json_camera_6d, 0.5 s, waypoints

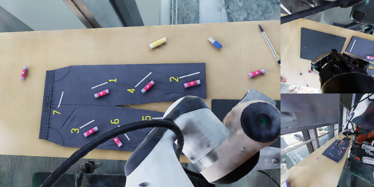R 261 108 765, 17 18 97, -97 21 14, 1. Camera 850, -17 -17 -97
{"arm": {"position": [0.261, 0.108, 0.765], "rotation": [0.176, 0.962, -0.209, -0.969, 0.207, 0.136], "gripper": 0.001}}

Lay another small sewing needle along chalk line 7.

{"arm": {"position": [0.070, 0.067, 0.770], "rotation": [0.027, 0.983, -0.184, -0.984, 0.058, 0.167], "gripper": 0.000}}
